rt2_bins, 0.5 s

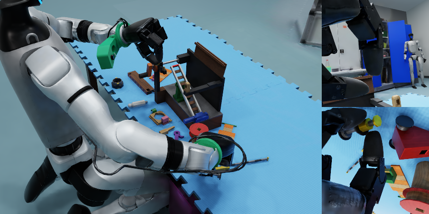R 277 -289 32, 3 -12 -99, 68 73 -6, 15, tips 7 75 124, 4 99 117, -42 46 51. L 292 -46 230, 34 -62 -71, -8 73 -68, 13, tips -4 -78 126, -4 -98 121, -46 -48 60. Camera -94 -681 655, 41 67 -62, 85 -53 0

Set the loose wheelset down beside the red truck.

0 126 126 126 126 129 127 255 128 128 128 128 128 128 128 128 128 128 128 128 128 128 128 202 128 128 128 128 128 128 128 128 128
